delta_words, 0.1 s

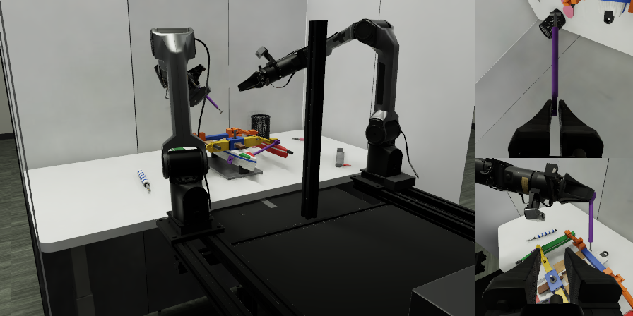R 16 176 1355, -91 40 -13, -6 18 98, 28. L -143 179 1421, 27 26 93, -73 69 2, 6. Camera 453, 0 29 96, 100 1 0

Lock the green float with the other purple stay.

R open 1 L right 59 up 18 near 35 tipaway 7 cw 17 tipleft 14 close 6
